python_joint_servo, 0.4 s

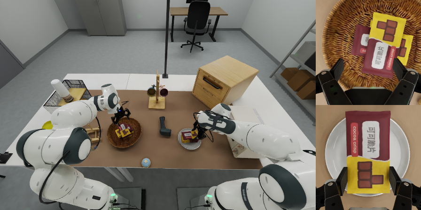R joints 8 -15 1 -152 29 135 -108, 391 -256 63, -3 35 -94, 99 13 1, 66. L joints -14 2 6 -125 -14 114 137, 477 299 94, -22 -17 -96, -70 72 3, 87. Camera -81 17 964, 65 1 -76, 1 -100 -1
right.servo_j([0.133, -0.264, 0.017, -2.655, 0.512, 2.353, -1.887])
right.gripper.move(0.066)
left.servo_j([-0.240, 0.040, 0.104, -2.177, -0.243, 1.994, 2.393])
left.gripper.move(0.087)

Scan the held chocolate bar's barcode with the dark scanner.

right.servo_j([0.133, -0.301, -0.016, -2.615, 0.560, 2.255, -1.882])
right.gripper.move(0.026)
left.servo_j([-0.286, 0.011, 0.056, -2.201, -0.271, 2.054, 1.920])
left.gripper.move(0.088)
